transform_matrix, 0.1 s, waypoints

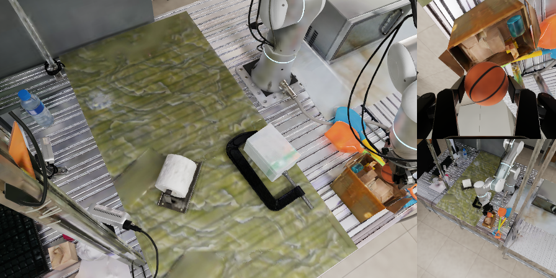R 553 -17 219, 17 35 -92, -91 41 -1, 60. Camera 536 -654 1003, -37 26 -89, 49 87 5
matrix: -0.380 -0.910 0.166 0.553 -0.841 0.415 0.349 -0.017 -0.386 -0.007 -0.922 0.219; gripper: 0.060

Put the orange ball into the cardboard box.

matrix: -0.399 -0.902 0.164 0.583 -0.837 0.431 0.338 -0.010 -0.376 -0.002 -0.927 0.196; gripper: 0.020
